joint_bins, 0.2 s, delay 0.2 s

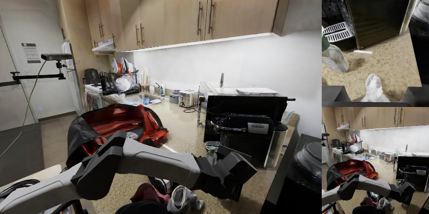R joints -36 159 136 -18 -36 -25, 583 -317 20, 84 12 -52, 13 -99 -2, 33. Camera 161 -434 471, 63 70 -33, 74 -67 -3

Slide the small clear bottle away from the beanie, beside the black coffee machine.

128 128 129 128 128 128 90
